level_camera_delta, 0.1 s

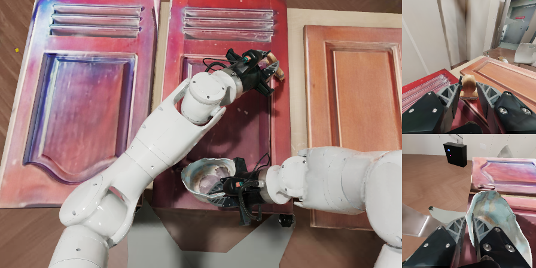R 33 875 116, -71 71 -6, -7 1 100, 8. L 175 834 451, 71 40 59, 65 -2 -76, 27. Camera 1001, 0 96 29, 100 0 0

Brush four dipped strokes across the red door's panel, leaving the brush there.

R500500500500500500496 L494500504500498501473
